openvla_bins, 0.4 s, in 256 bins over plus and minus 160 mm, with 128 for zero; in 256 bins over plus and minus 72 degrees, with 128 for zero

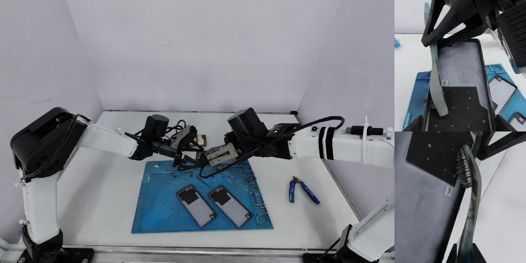R 114 45 689, -25 4 97, -44 -90 -8, 15. L 10 91 689, 95 29 13, -8 63 -77, 74. Camera 656, 1 -76 -65

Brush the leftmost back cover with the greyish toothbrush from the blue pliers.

116 144 115 128 129 128 0 128 129 129 128 128 128 169
